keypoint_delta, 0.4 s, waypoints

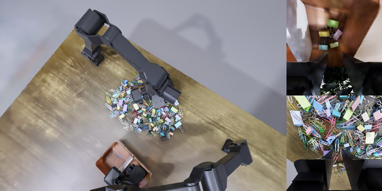R 39 729 161, 0 100 0, -93 0 -36, 19. L -57 693 -242, 1 96 -26, 81 -16 -56, 36. Camera 772, 0 98 20, 100 0 0

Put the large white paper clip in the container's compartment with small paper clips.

R501519500503500501494500498 L536441493474521555475496558
